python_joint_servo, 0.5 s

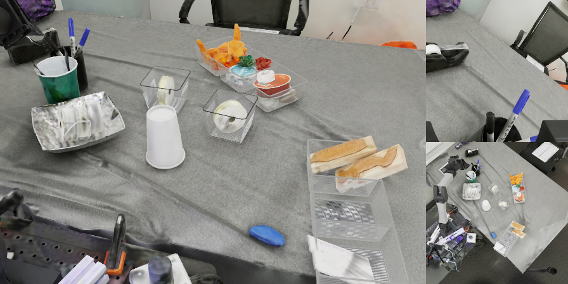R joints 34 133 107 2 25 -22, 569 286 167, 92 12 -38, 32 -80 50, 35. Camera -223 -393 597, 75 22 -62, 28 -96 0
arm.servo_j([0.601, 2.323, 1.863, 0.031, 0.431, -0.385])
arm.gripper.move(0.035)

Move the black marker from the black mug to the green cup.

arm.servo_j([0.588, 2.423, 1.972, 0.028, 0.429, -0.394])
